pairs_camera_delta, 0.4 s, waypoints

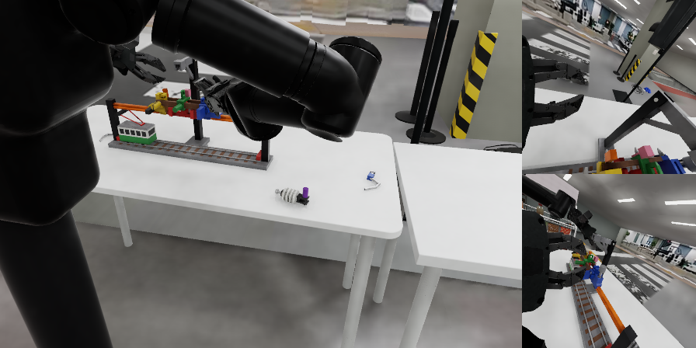R -162 -223 1031, -41 -21 89, 45 80 40, 30. L -346 -349 1282, 63 14 76, 2 98 -20, 25. Camera 559, 1 -86 -50

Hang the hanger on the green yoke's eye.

R: position x=+81 y=+61 z=-24 rotation rx=-5.3 ry=-8.5 rz=-31.3 grip=+1 | L: position x=+0 y=+0 z=+0 rotation rx=+0.0 ry=+0.0 rz=-0.1 grip=+1
